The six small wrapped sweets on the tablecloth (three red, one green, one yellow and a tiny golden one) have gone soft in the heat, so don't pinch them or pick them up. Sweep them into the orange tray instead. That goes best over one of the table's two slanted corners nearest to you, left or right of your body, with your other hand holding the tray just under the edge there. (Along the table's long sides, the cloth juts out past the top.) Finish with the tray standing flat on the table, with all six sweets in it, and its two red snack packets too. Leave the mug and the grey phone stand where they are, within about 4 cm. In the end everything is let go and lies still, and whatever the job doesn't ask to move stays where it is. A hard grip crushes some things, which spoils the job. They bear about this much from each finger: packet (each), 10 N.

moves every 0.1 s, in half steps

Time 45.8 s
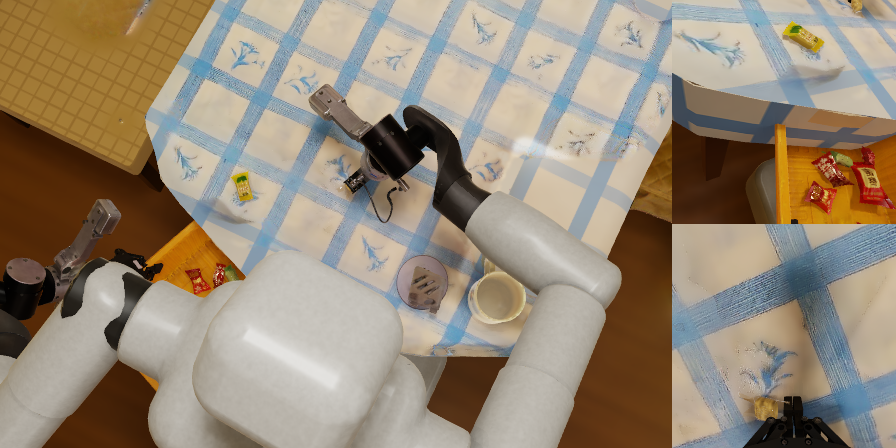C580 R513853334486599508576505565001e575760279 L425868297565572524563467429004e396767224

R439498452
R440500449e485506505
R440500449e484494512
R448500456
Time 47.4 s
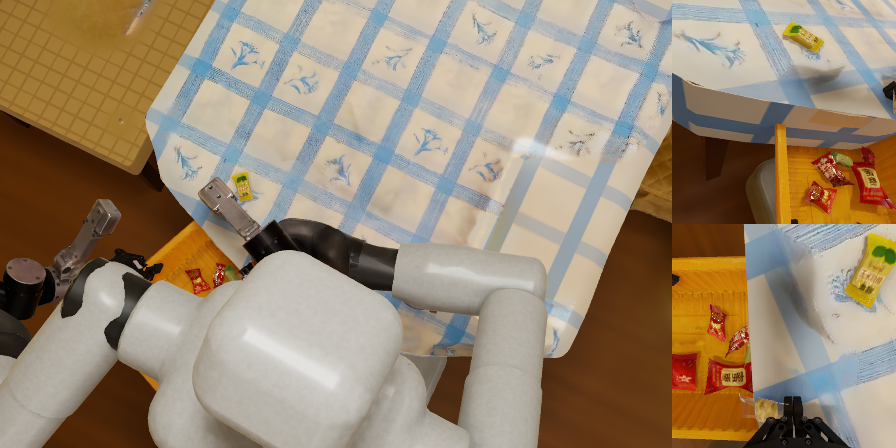C580 R470853298482598510575508566001e558774278 L425868297565572524563467429004e396767224

R461498465
R472496474501498502500
R473492477502498504500
R481492483e490516489
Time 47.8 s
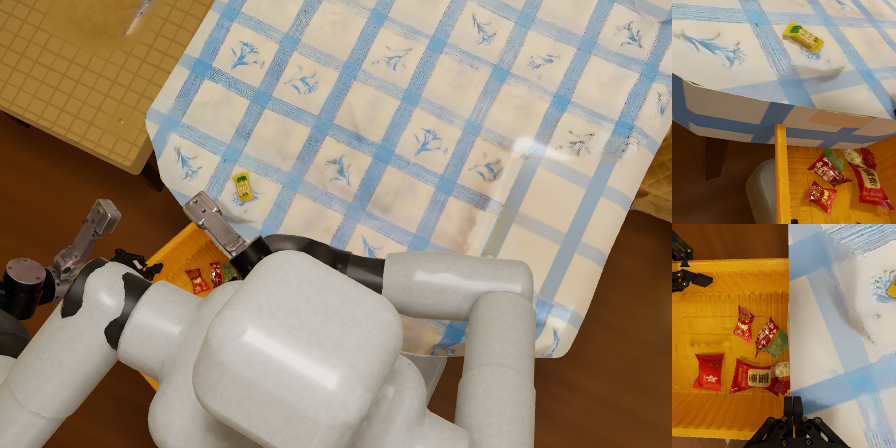C580 R465852293479597510574509566001e556776277 L425868297565572524563467429004e396767224

R496472495503500507500e516510488
R501450502507500514500
R503464505507500510500
R502486504
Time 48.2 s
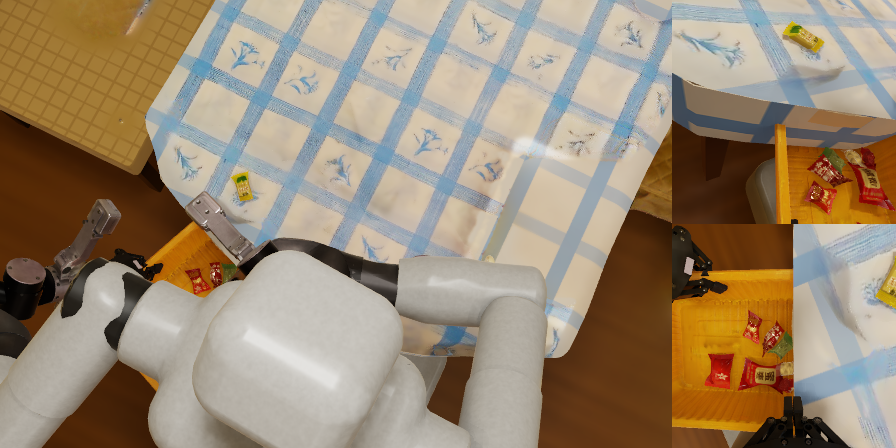C580 R465846293473596513574512566001e560777275 L425868297565572524563467429004e396767224

hold
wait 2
R499494512506492499500
R501490520511486499500
R501486529516478497500
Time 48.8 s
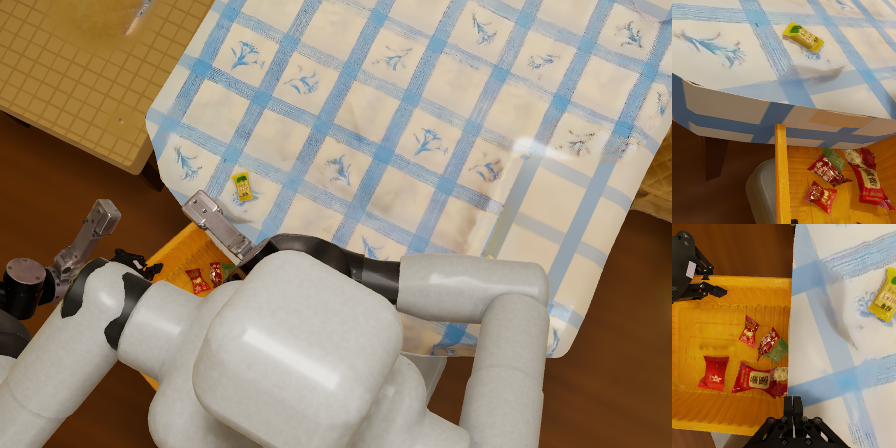C580 R465844296473595516569507572001e560775276 L425868297565572524563467429004e396767224

R501484535521472497500
R501488539521470497500
R503496539521470497500
R504500540522470494500
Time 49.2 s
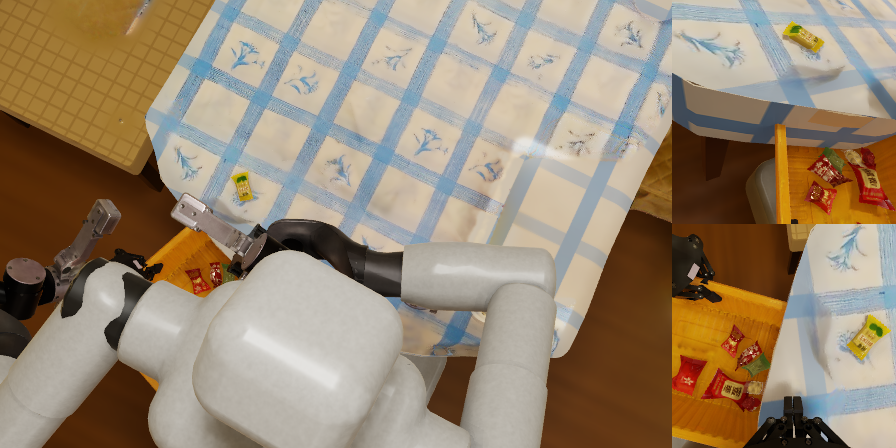C580 R464842304470592525552494585001e561769280 L425868297565572524563467429004e396767224

R506502539522470494500
R505500542522470494500
R505500542522470494500
R505500542521470492500
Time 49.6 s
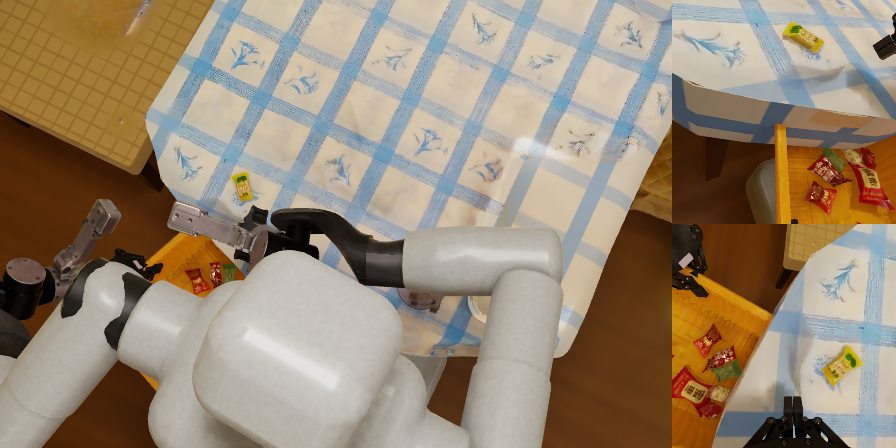C580 R464842312466589532531479593001e561760285 L425868297565572524563467429004e396767224

R507502543520470490500e494466516
R506500544519470489500e493472512
R506502539517472490500
R503500543518472491500
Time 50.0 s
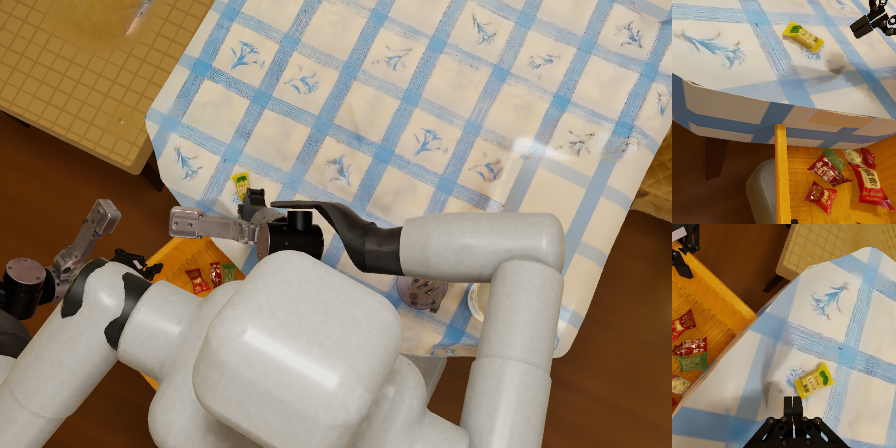C580 R464841320464586536509465593001e560753288 L425868297565572524563467429004e396767224

R506500544518470491500
R506500544519470493500e502484504
R506502539518472496500e506494499
R507504523510484497500
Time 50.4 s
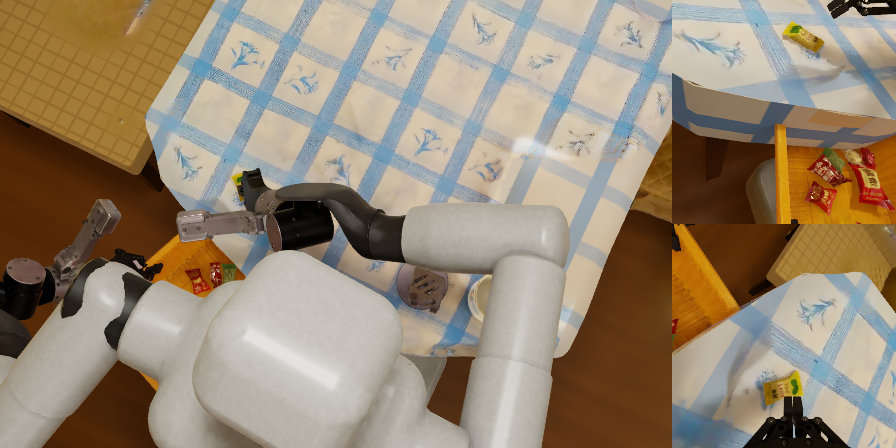C580 R464841328459583538489454588001e559749289 L425868297565572524563467429004e396767224

R508504521507488497500
R504502522510484497500e509508496
R504500522510486497500e513516494
R501502515506490499500
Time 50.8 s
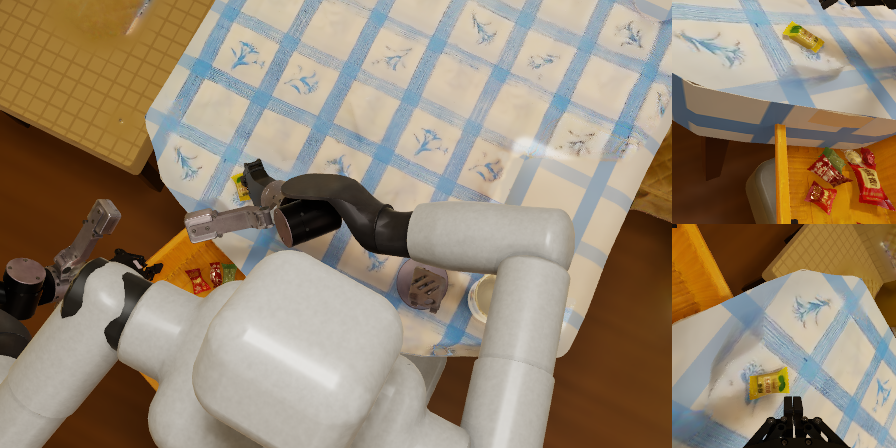C580 R464841332456581539479448583001e561749288 L425868297565572524563467429004e396767224

R501502511504494500500
R503502512504492500500e508514494
R502502514506490499500e512518492
R502504514506492499500
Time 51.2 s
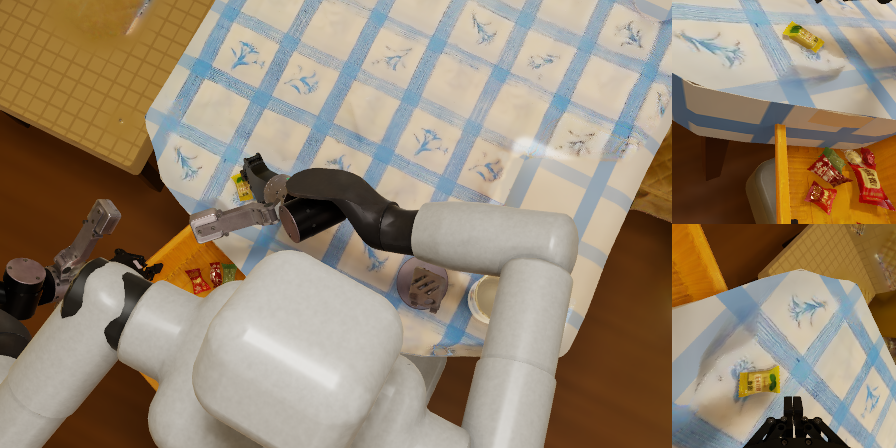C580 R464841334453579540473444579001e562751288 L425868297565572524563467429004e396767224

R500502509504494500500
R503502505
R504502503e505512496
Re505512496
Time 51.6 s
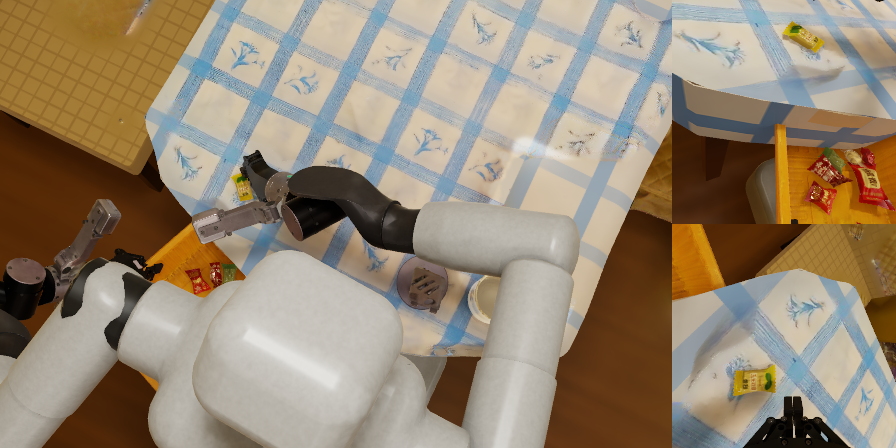C580 R465841335452578540471443577001e562751287 L425868297565572524563467429004e396767224

hold
hold
hold
hold
R497504504
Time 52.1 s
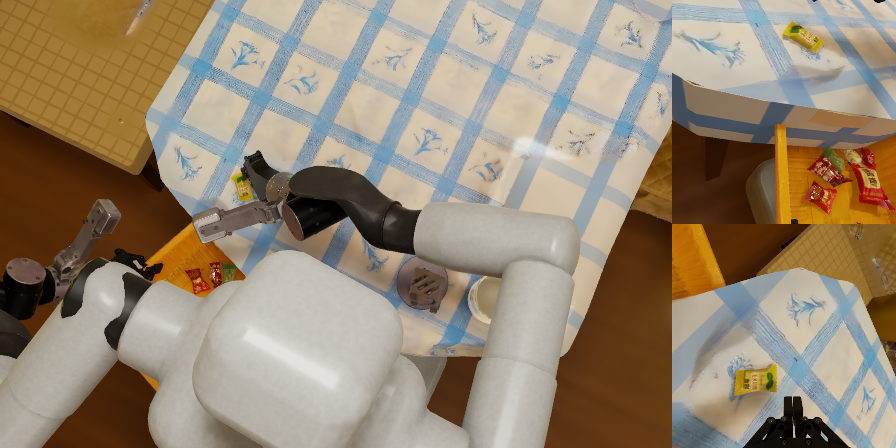C580 R465841336453578540472443577001e563752287 L425868297565572524563467429004e396767224

R492508506
R489510505
R490512503e496532491
R490514503e498538487
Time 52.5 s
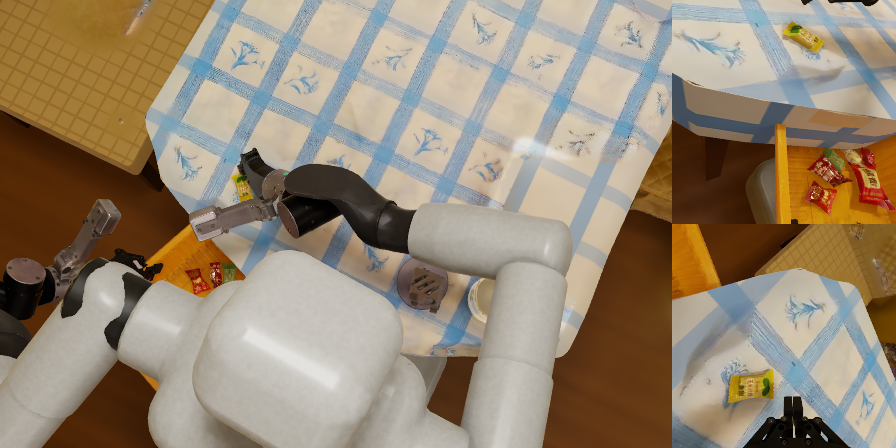C580 R463843337453578540471443577001e561755287 L425868297565572524563467429004e396767224

R490514503
R492512506
R489510505
R491510504498500501500e495530489
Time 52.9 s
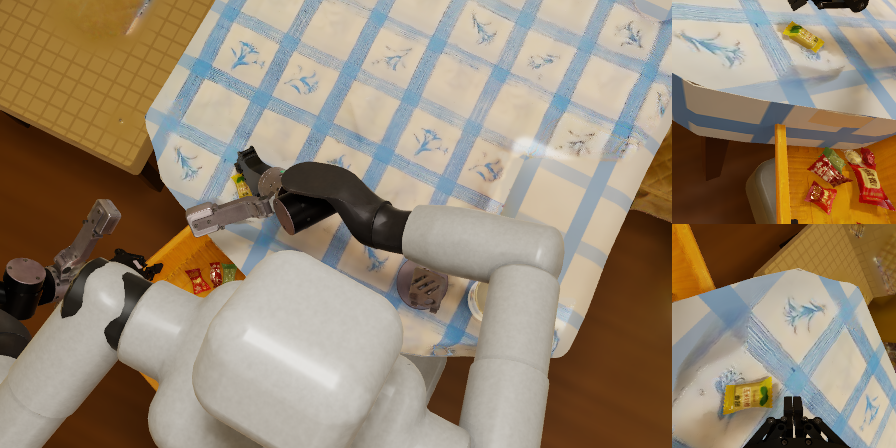C580 R461845338453578540471443577001e559759286 L425868297565572524563467429004e396767224

R490512503e496534487
R490512503
R491510504
R489510505
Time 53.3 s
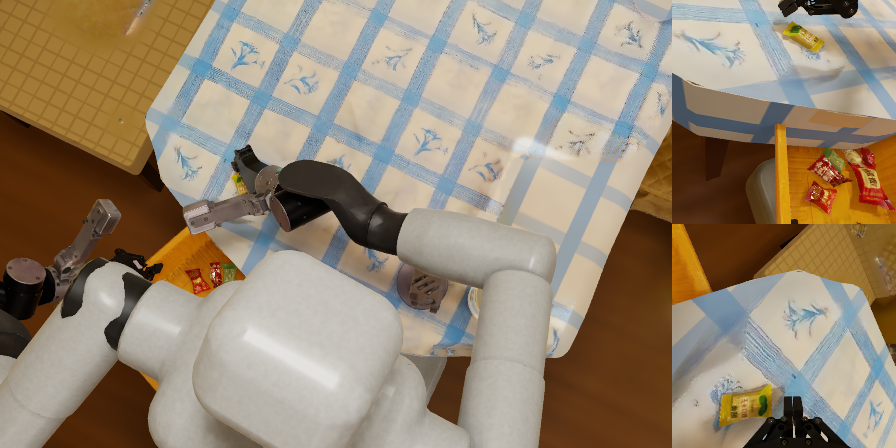C580 R460847340453578540472444578001e558763284 L425868297565572524563467429004e396767224

R489512505498502501500e490526489
R492510502e494530487
R495510498
R502514499
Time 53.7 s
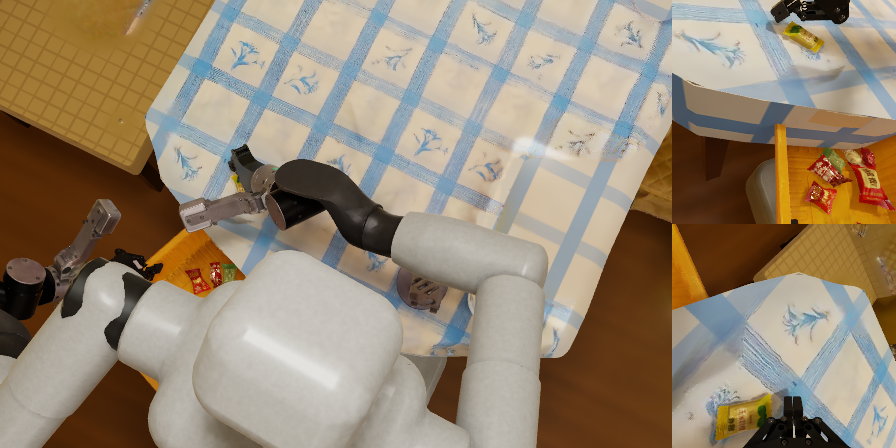C580 R458849340453579540473444578001e556767282 L425868297565572524563467429004e396767224

R502514499
R499512498
R497510499e499526485
R497510499e498528483
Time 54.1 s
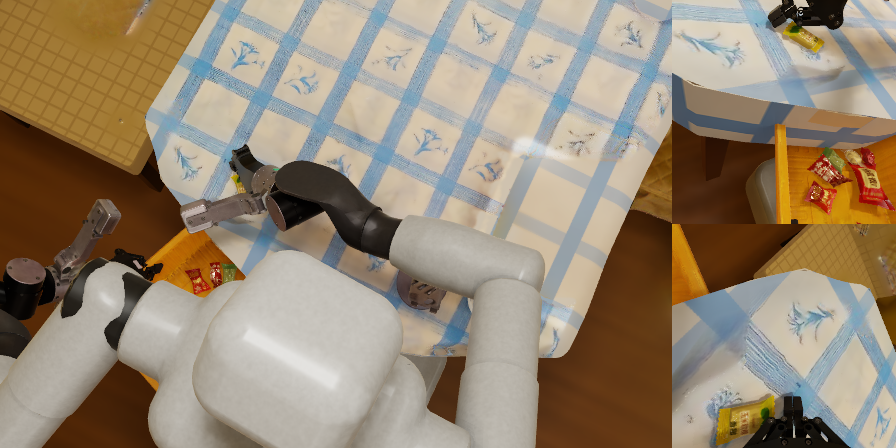C580 R458851340453578540473443578001e556769281 L425868297565572524563467429004e396767224

R498512496
R503514496
R500500500500500500500
R500500500500500500505
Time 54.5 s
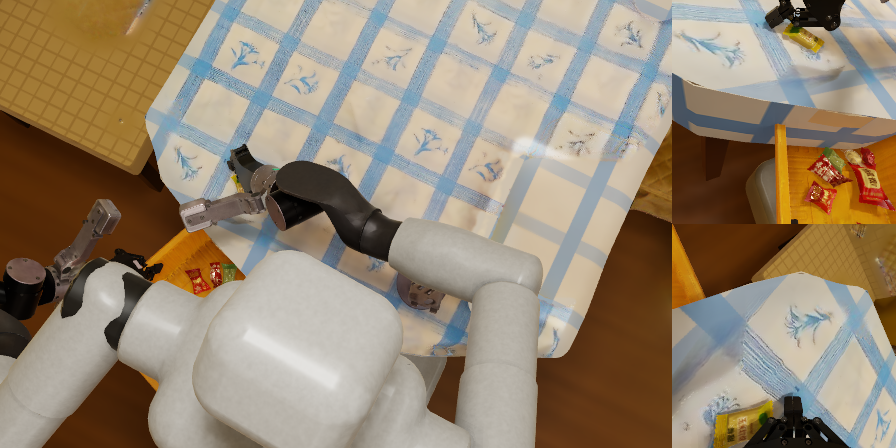C580 R458851341452578541473443578000e556771280 L425868297565572524563467429004e396767224

R502502499500500500505
R502502499500500500505
R505500493496500497505
R511498486496500495505
R513498476493502495505
R511500472492502493505
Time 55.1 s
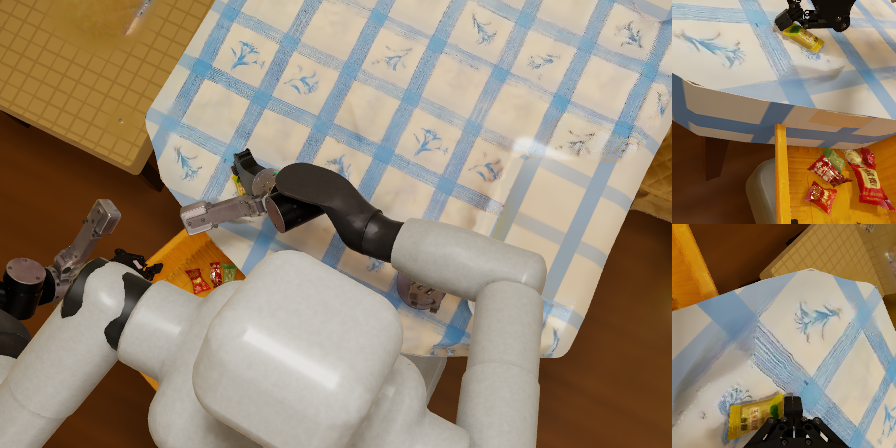C580 R460851338455581538472447580000e557771280 L425868297565572524563467429004e396767224

R509500469488504493505e505510493
R511500468485506492505e503514492
R510500466482516495505
R511498468479524499505
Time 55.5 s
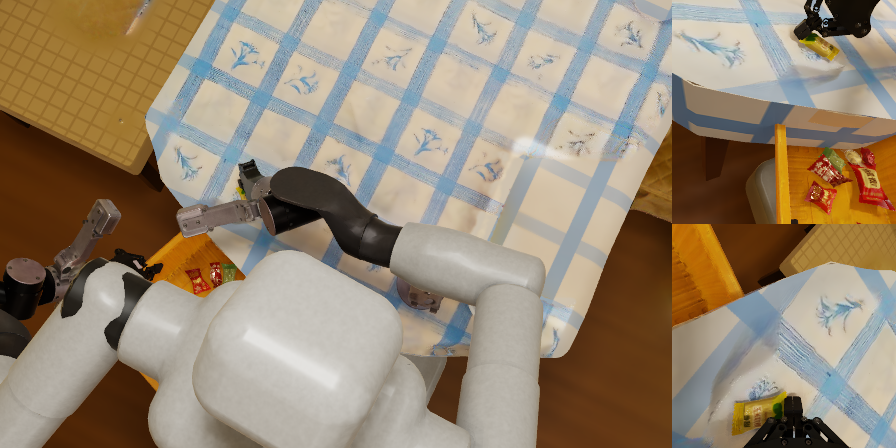C580 R463851332463587532477458588000e557772279 L425868297565572524563467429004e396767224

R510500466479526501505
R510500466480528501505
R509500463480528501505
R506500462481528502505
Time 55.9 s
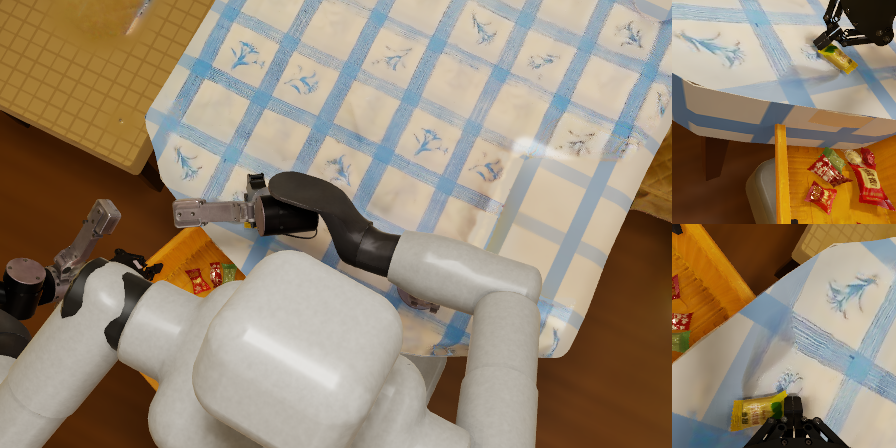C580 R466852325470591527497471596000e557776276 L425868297565572524563467429004e396767224

R504500462481530502505e494540470
R501500462484530503505
R496500455485530505505
R495500453484528508505
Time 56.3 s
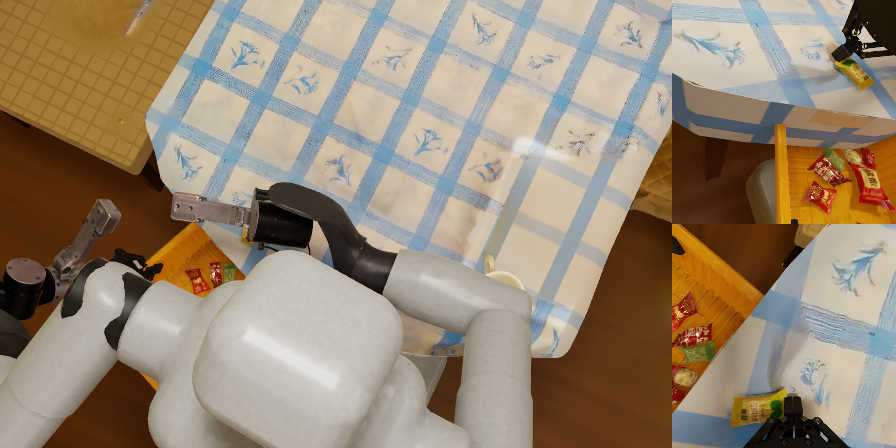C580 R467852318474594523518482597000e555783271 L425868297565572524563467429004e396767224

R488500448486514507505
R486502444488504503505
R489500445492500502505e517462534
R494498447494498501505e515474522
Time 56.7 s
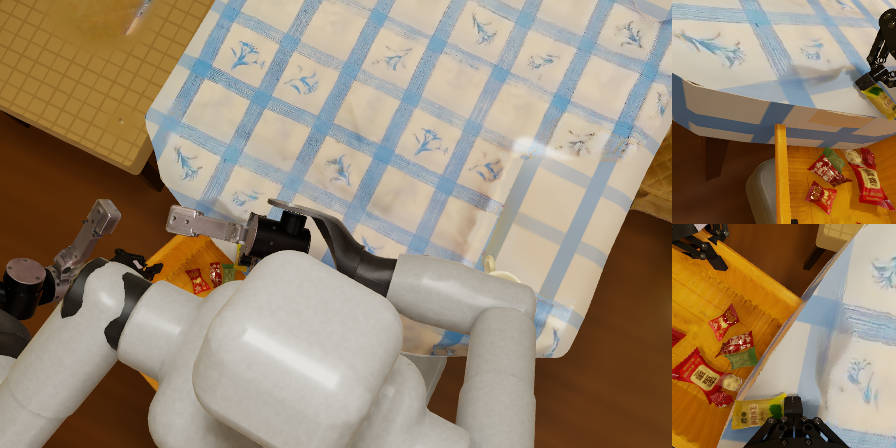C580 R464852306471594515523491597000e557782271 L425868297565572524563467429004e396767224

R493498448495498503505
R492500451495500503505
R492500466495498503505
R493498472496498502505
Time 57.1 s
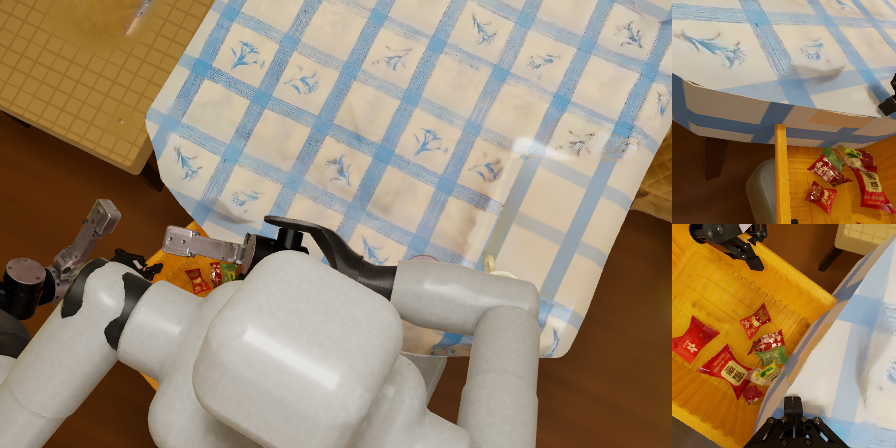C580 R462852298469594512523495597000e558781272 L425868297565572524563467429004e396767224

R494494474498500501505
R495496476498500501505
R500474496500498500505
R503450505500500500505e508448540
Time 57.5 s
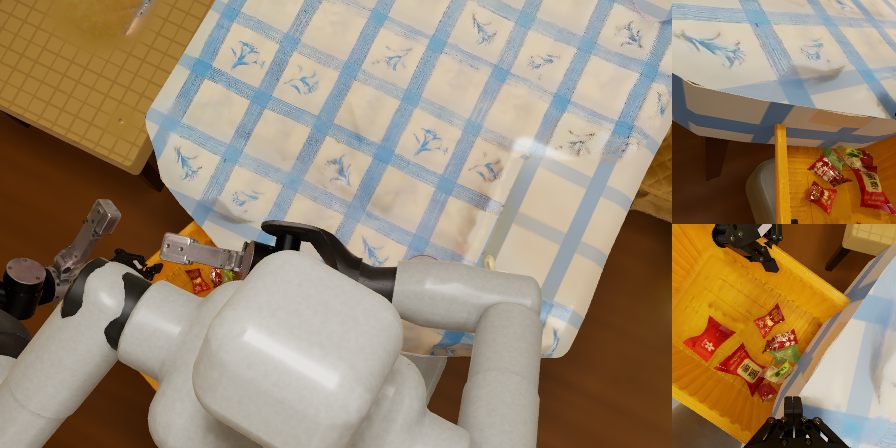C580 R462849295469595510523498597000e559779273 L425868297565572524563467429004e396767224

R502462513502500499505
R501486511504498500505
R500500500500498500505
R499500498500498500505
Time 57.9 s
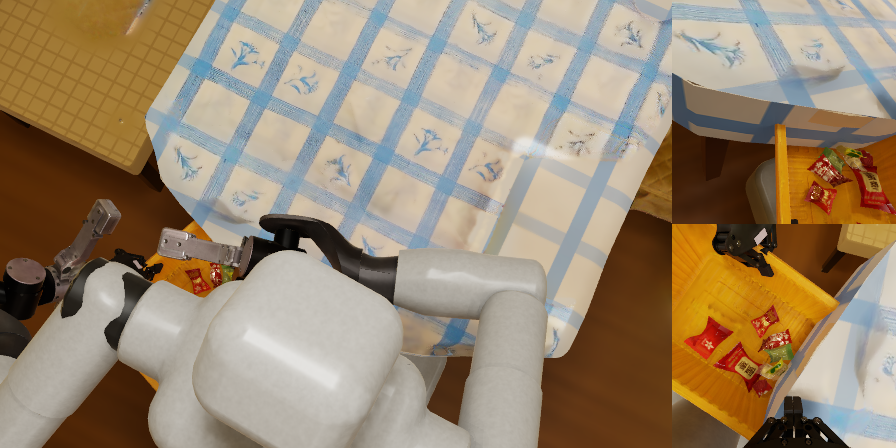C580 R462845296469595510523497597000e559775277 L425868297565572524563467429004e396767224

R500498500500500500505
R500500500500500500505
R500500500500500500505
R499500498500500500505
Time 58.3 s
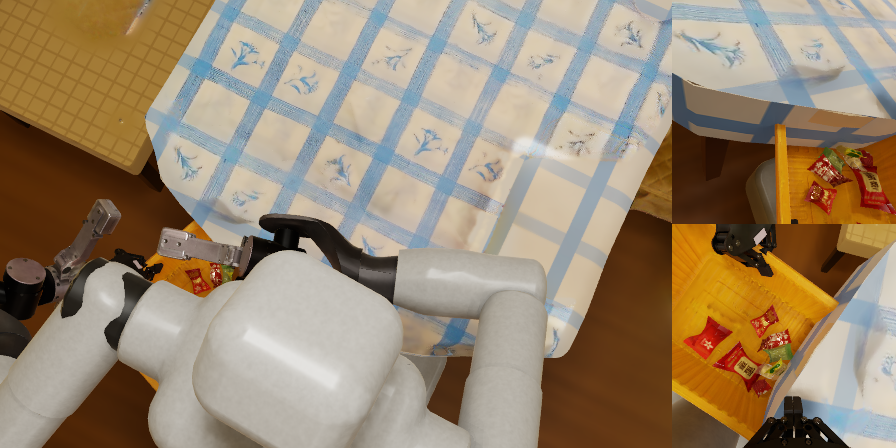C580 R462845296469595511523496597000e560775277 L425868297565572524563467429004e396766223

R509494500503504507540 L493500495
R520488504509508514540 L485500487
R541476507506516504540 L470500475
R556466506502522495539e537496489 L460500464
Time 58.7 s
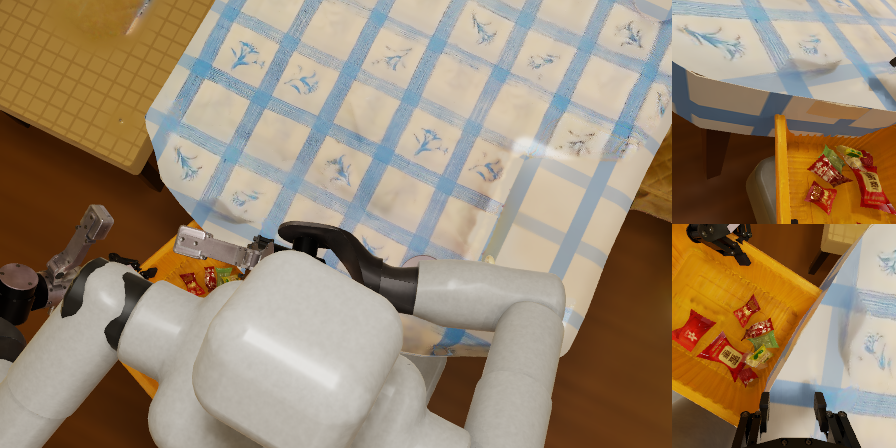C580 R468842297467593517531494595049e566776273 L422868294565572524562467429004e396765223

R557460508501524493528e533476504 L461488465
R564460518506524488514 L469476473
R545472514504516494500 L481478483
R539474508503514496500e525466510 L491460491
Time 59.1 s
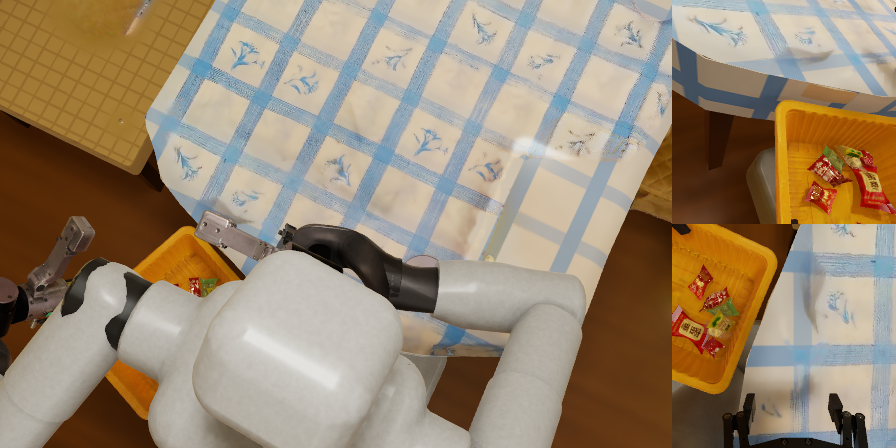C580 R479835299475594522545491589069e572773273 L417864290565572524563467429004e395760220

R553468508503520492500e530446521 L497436495
R549470514505516491500 L496442497
R546474513505514496500 L498442496
R552476511505516497500e535442512 L499432498
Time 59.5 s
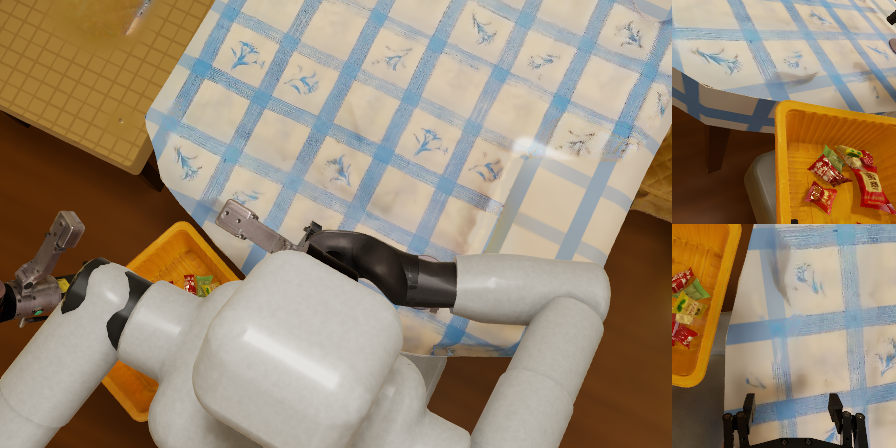C580 R488830300482595527555487582069e578765275 L417851290565572524563467429004e395752216

R547476510505514497500e530432517 L498438496
R555480513505510496500 L505440502
R562484512505512496500 L513434509e517478481
R544492508503508496500e525452501 L511456508e519496484
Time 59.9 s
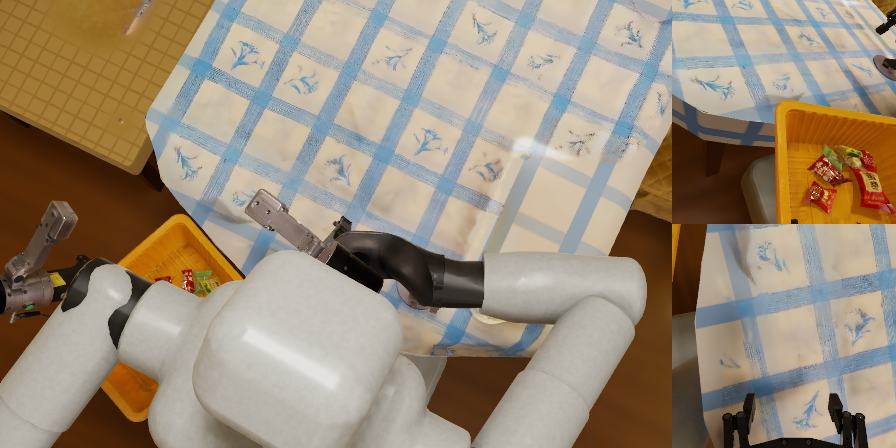C580 R499827302486594530562484577069e585756274 L418839290565572523562467429004e397746213

R542494509501506497500e527442500 L519472520
R560492513503508496500 L534472530
R570490513504510498500 L548476544
R570492511504510498500e546462467 L551488546
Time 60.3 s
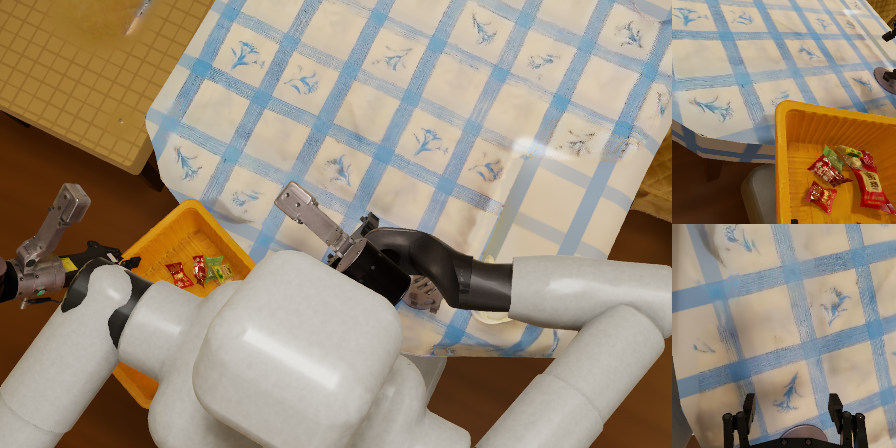C580 R510825304489594532566483573069e593748271 L425835296564573524563467430004e398748213

R570492511503510496500e542458468 L557496548e496546515
R570490513503508496500 L558498547e500552518
R570492511501510497500 L558496552
R570492511501510497500 L557496550
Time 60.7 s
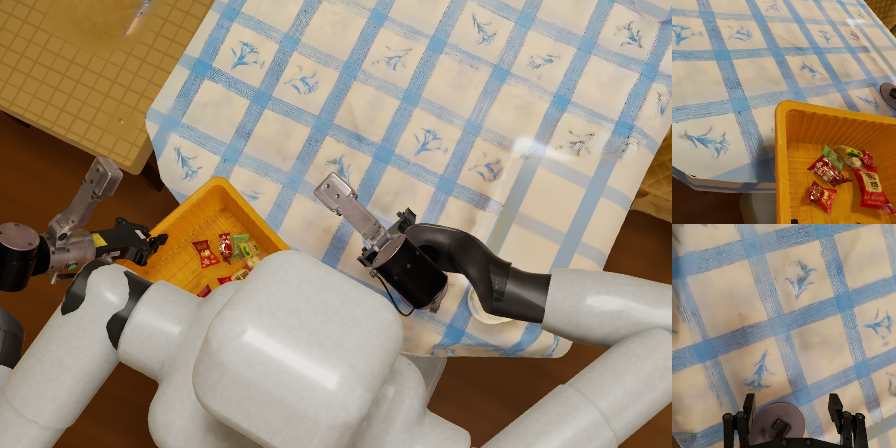C580 R524824306493594534570480568069e601742263 L435835306564573524563467430004e397756217

R570492511503510496500 L557498550
R570492511504510498500 L557498550
R569492509502510499500e530470452 L559496549
R571492508501510497500e526466457 L558496547
